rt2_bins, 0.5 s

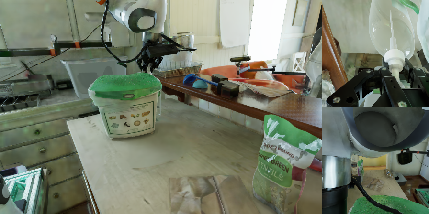R 589 361 223, 0 42 -91, -99 -11 -5, 27. Camera 271 -499 386, 38 86 -35, 91 -42 -3

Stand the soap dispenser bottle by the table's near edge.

0 128 128 128 128 127 129 255
